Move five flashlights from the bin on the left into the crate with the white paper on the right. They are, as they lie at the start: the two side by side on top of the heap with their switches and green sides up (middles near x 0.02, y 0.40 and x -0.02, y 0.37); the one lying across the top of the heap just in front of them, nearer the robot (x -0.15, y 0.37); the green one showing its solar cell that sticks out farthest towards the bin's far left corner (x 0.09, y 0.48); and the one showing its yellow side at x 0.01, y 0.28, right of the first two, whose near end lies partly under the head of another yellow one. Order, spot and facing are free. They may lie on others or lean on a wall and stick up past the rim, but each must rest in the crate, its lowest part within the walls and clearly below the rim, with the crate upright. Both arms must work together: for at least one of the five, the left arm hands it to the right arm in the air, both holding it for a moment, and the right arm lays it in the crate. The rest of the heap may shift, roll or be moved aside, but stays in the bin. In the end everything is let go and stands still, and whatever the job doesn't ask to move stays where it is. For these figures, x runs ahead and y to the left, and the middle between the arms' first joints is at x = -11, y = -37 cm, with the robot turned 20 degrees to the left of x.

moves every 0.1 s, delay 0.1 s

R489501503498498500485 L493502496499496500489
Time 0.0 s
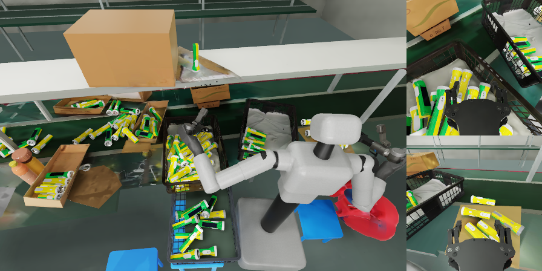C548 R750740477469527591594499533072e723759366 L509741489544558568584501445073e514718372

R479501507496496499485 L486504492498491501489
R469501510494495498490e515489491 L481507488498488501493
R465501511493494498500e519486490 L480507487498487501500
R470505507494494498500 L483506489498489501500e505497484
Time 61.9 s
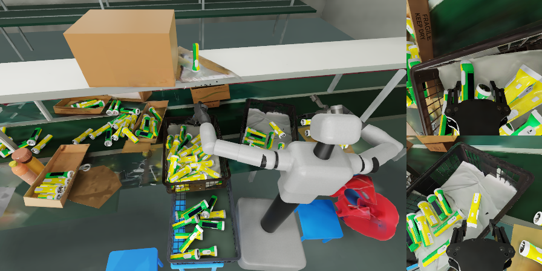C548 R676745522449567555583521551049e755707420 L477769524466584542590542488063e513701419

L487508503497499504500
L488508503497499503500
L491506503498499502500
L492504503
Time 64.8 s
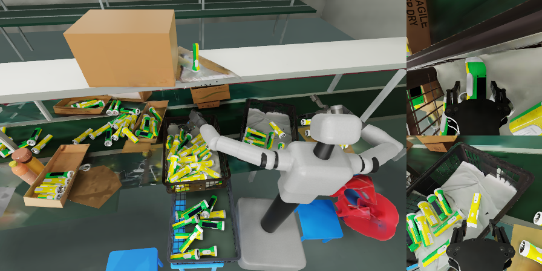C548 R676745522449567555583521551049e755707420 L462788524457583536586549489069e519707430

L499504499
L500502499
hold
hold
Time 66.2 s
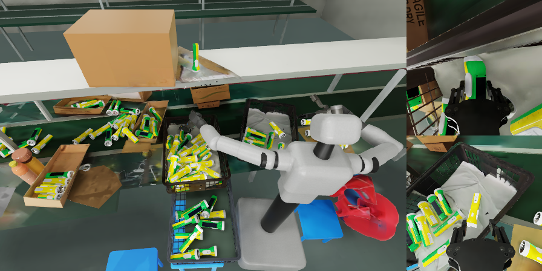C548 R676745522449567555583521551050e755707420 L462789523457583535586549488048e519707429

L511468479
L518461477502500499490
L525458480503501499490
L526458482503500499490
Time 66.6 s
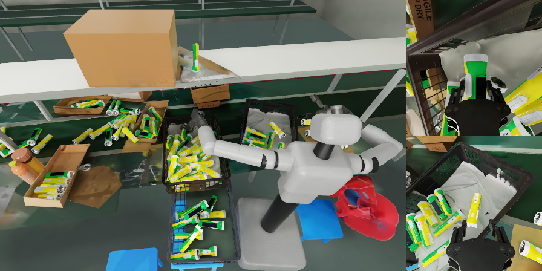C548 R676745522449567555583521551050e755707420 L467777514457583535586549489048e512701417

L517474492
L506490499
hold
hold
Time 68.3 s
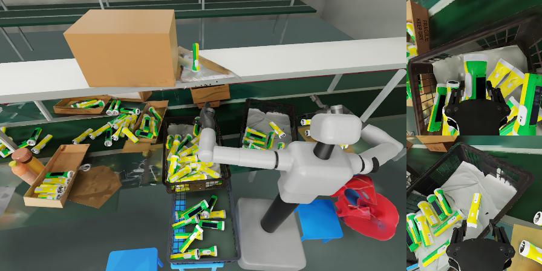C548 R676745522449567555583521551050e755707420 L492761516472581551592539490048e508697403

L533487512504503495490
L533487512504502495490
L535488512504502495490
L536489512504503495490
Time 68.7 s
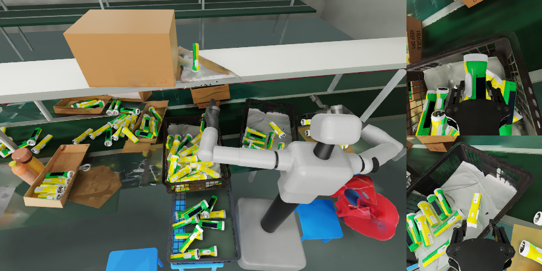C548 R676745522449567555583521551050e755707420 L505757520479580557594532489048e509697404

L536489513503503495490
L535489513503503496490
L536490513503503496490
L536492513502503495490
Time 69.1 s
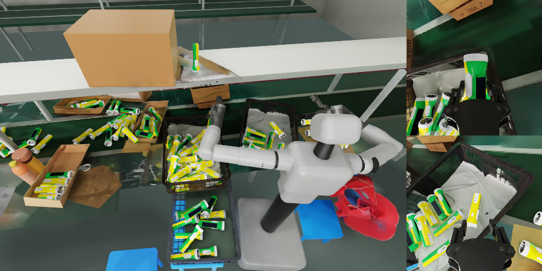C548 R676745522449567555583521551050e755707420 L519753524486579560596526488048e509698407

L536491514502503495490
L536492513502502496490
L537493513501502496490
L537494513501502496490
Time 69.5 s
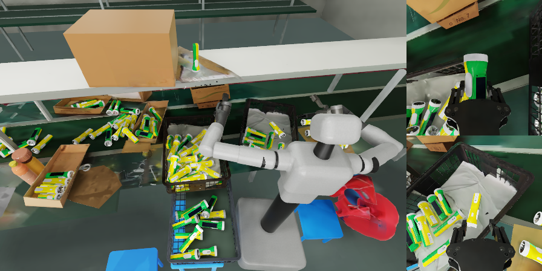C548 R676745522449567555583521551050e755707420 L533750528493578562597520486048e511698412

L536494513501502496490
L536495513501502496490
L536495514501502496490
L536496514501501496490
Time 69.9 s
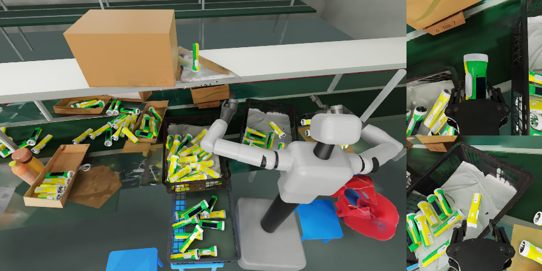C548 R676745522449567555583521551050e755707420 L547749533499579562598515484048e513699420

L537496513500501496490e510495522
L536497512500501496490e511494521
L534497513500501497490
L535500513500501496490
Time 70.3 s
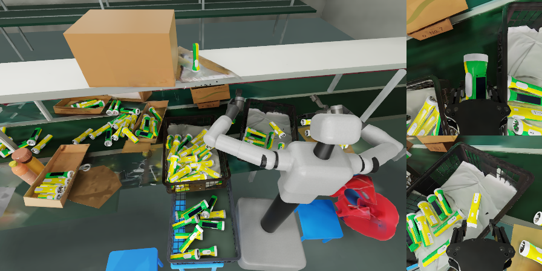C548 R676745522449567555583521551050e755707420 L561748537504579562598509483048e517698428

L536500513500500496490
L535502512499500497490
L537503512499500496490
L536504511500500496490
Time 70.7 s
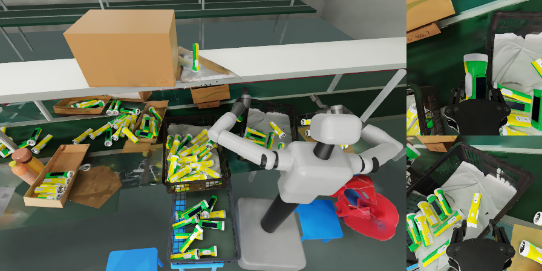C548 R676745522449567555583521551050e755707420 L575748542508579561598503483049e523698437

L535506511499499496490
L535508512499499496490
L535508512499499496490
L533512511498498496490
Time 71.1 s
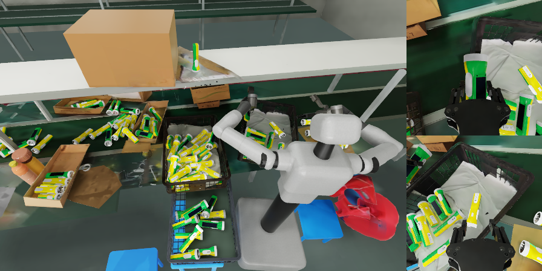C548 R676745522449567555583521551050e755707420 L589750546511579560599498485049e531700444

L532515513499497496490
L531517512499497496490
L528523511498497496490
L524528512497497496490
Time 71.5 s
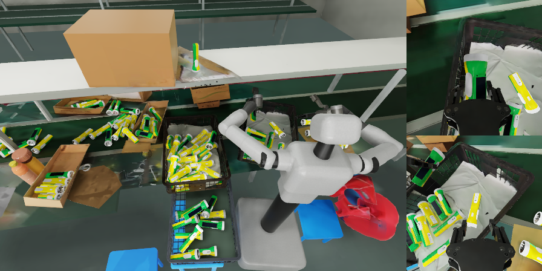C548 R676745522449567555583521551050e755707420 L601756551513579560599492489049e539703451

L521530511497497496490
L516532510498496496490
L512535510498496496490
L509536509498497497490
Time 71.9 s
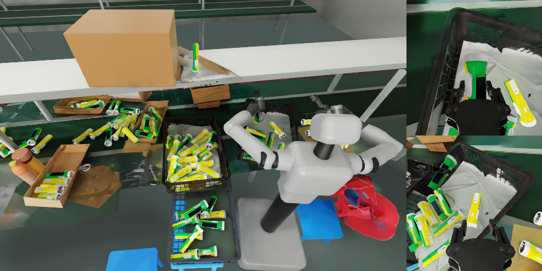C548 R676745522449567555583521551050e755707420 L609767556515580558599485494049e548708455

L506536506498498498490
L504534503499498498490
L503530502
L503523501499499499490
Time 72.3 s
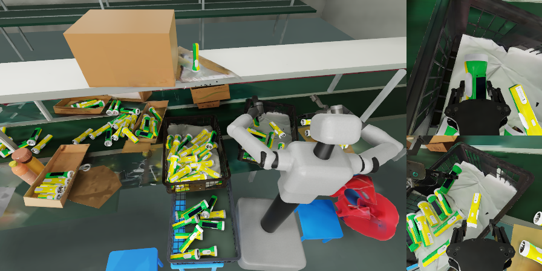C548 R676745522449567555583521551050e755707420 L611780558516580557598482498049e553713457

L502518501
L501515501
L501513499
L502511499
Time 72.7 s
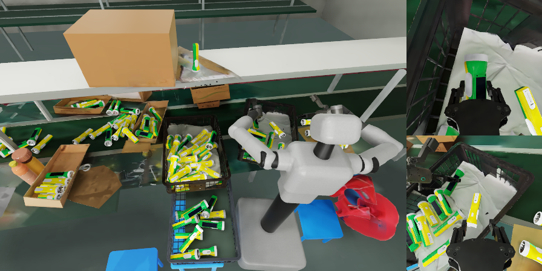C548 R676745522449567555583521551050e755707420 L611787559516581557598481499049e555715457

L502509500
L502508500
L502507500
L502507500
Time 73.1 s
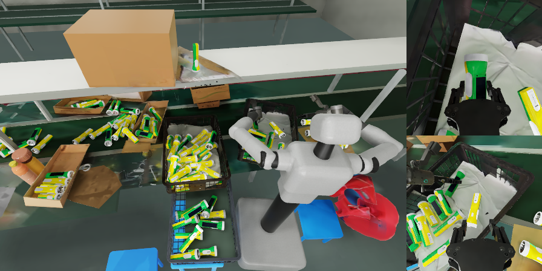C548 R676745522449567555583521551050e755707420 L611790559516581557598481499049e556717457

L502508499
L502506499
L502503500
L502502500
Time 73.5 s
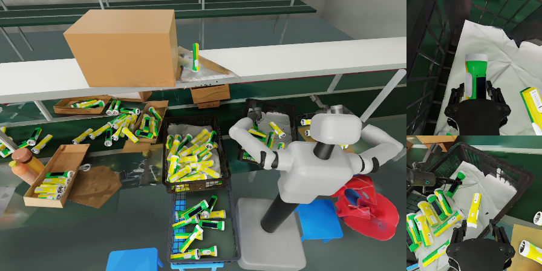C548 R676745522449567555583521551050e755707420 L611791559516581557598481499049e556717457

L502502500
L502502499
L502502499
L502501499
L501501499
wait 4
L500500500500500500514
L500500500500500500514
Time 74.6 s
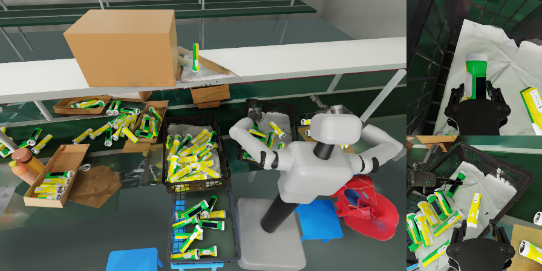C548 R676745522449567555583521551050e755707420 L611792559516581557598481499049e556718457

L500500500500500500512
hold
hold
hold
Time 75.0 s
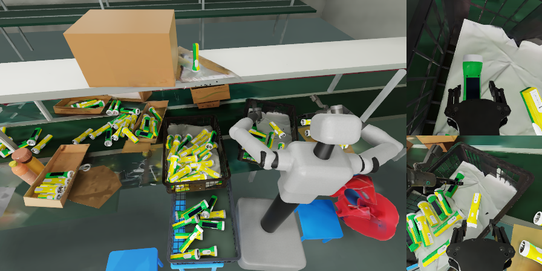C548 R676745522449567555583521551050e755707420 L611792559516581557598481499061e556718457

hold
L498487500
L495475500
L495457499501501500500
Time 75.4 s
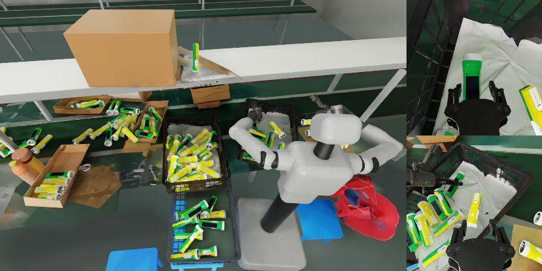C548 R676745522449567555583521551050e755707420 L611790558516581556598481498061e555716457

L498448495502503501500
L500446488504508501500
L499448481505511501500
L489453476505512501500
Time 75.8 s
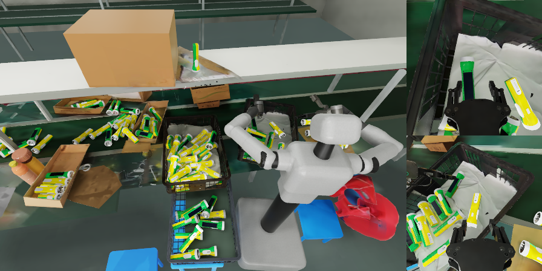C548 R676745522449567555583521551050e755707420 L611771553520580557598483490061e546710454

L482456474506513500500
L474467477505511500500
L473476480504509500500
L474482482503507501500
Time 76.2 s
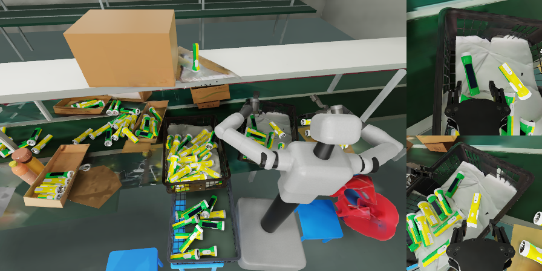C548 R676745522449567555583521551050e755707420 L604757543530576557595484472061e532704445

L472485483502506501500
L470487483502505501500
L468488484502504501500
L468491484502504501500
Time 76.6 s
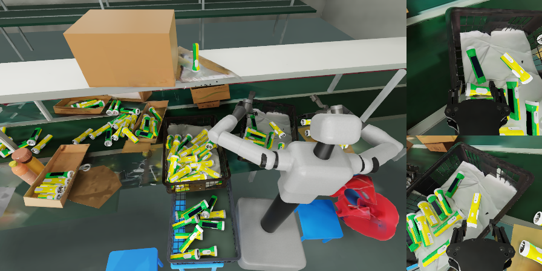C548 R676745522449567555583521551050e755707420 L593752536534575556592487462061e522701435

L467492484501504501500
L467493484501503502500
L467494485501502502500
L467496484500502502500
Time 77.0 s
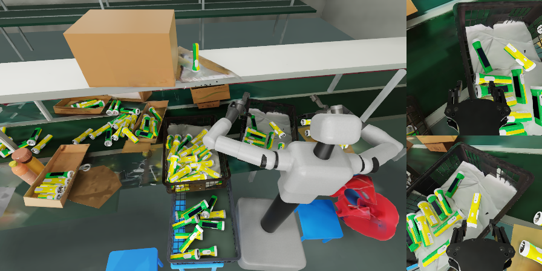C548 R676745522449567555583521551050e755707420 L581750529536575555589489456061e515699424

L467497485500502502500
L467498485500502503500
L466498484500501503500
L467498484500501503500
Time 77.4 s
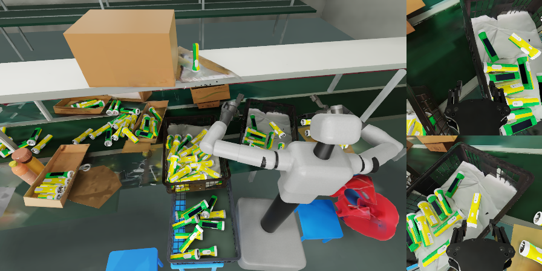C548 R676745522449567555583521551050e755707420 L568749523536576554588492453061e511698414

L467499484499501503500
L467500484499501503500
L467500485499500503500
L466500485499500504500
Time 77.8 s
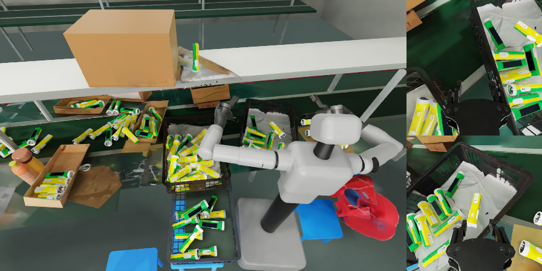C548 R676745522449567555583521551050e755707420 L555750516534579552587496450061e509697405

L465501484499500504500
L466501485498500503500
L466502485498501504500
L466502484498501505500
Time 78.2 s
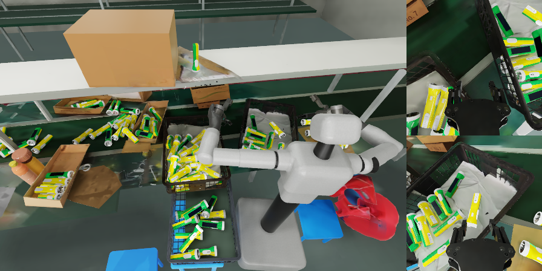C548 R676745522449567555583521551050e755707420 L543751509530582549586499448061e508696398

L467502485498500504500
L468503485498501504500
L467505484497502505500
L468506484496501505500
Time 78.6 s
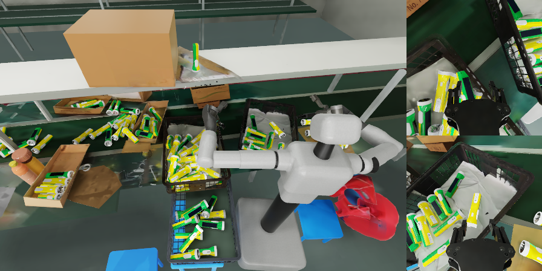C548 R676745522449567555583521551050e755707420 L530753502526586545584503445061e508696393

L469508484496501505500
L469510483495502506500
L470511483495502506500
L472513483494503506500
